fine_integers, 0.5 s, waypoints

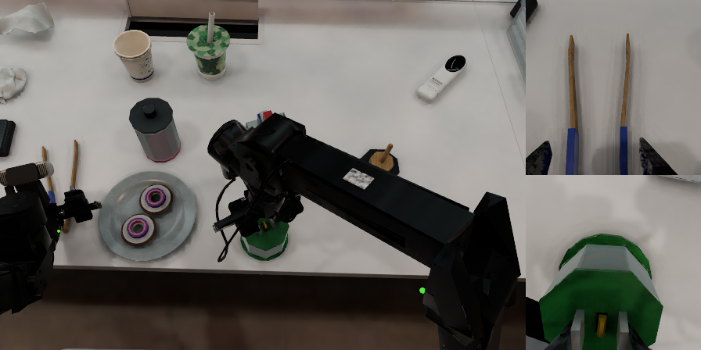R 266 -19 79, 0 1 -100, 44 -90 -1, 32. L 327 365 40, 80 23 -55, 27 -96 0, 57. Camera 8 -6 737, 47 -1 -88, 1 -100 2
26562,-1869,7888,-30531,-7065,-58,3200,32711,36488,3955,-26370,-3702,-14119,5687

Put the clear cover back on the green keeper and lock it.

26651,-1859,7882,-22326,-22133,-116,3049,32691,36501,3933,-26366,-3703,-14108,5660
